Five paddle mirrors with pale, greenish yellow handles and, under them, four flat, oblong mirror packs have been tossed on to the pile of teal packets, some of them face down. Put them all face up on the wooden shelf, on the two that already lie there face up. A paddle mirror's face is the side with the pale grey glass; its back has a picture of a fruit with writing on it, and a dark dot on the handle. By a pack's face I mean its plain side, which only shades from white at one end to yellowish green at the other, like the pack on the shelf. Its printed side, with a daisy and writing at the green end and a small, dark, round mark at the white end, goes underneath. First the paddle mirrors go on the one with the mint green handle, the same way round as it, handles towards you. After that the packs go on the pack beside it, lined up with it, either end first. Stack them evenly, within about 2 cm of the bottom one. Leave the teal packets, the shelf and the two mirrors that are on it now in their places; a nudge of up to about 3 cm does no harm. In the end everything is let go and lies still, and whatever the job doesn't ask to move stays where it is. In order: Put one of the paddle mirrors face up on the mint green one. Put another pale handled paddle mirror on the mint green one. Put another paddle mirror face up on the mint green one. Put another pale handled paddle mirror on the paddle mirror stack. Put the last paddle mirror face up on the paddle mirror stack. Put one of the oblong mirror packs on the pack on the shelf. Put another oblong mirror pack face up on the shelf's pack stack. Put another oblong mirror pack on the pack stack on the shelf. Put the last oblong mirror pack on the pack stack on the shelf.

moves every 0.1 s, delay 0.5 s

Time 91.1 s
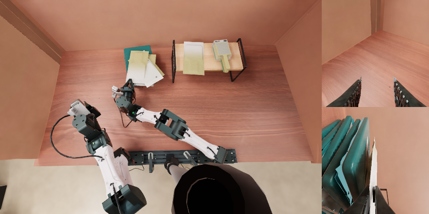C572 R454696358507500600498400501005 L401671310442529576580500561039

hold
R500494497
R500487495
R500470491
R500454488
R504433487
R508415485502501505496
R523410490503501507496
R538414496504501509496
R556433502503501508496
R568451509502501506496
R582466514502501506496
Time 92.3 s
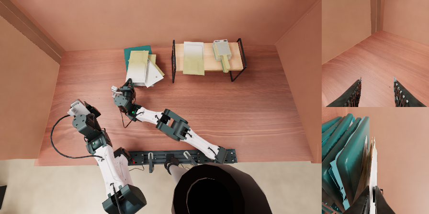C572 R454691357506504600491401504005 L401671310442529576580500561039

R587473515502500507496
R588475513502498507496
R587475512502497507496
R584475510503496507496
R580476510503495507496
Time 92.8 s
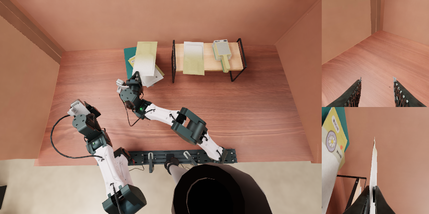C572 R472671356508504600492400504005 L401671310442529576580500561039

R571481508503495506496
R564484507504494506496
R549495504504494505496
R539504503504494505496
R520513500503494504496
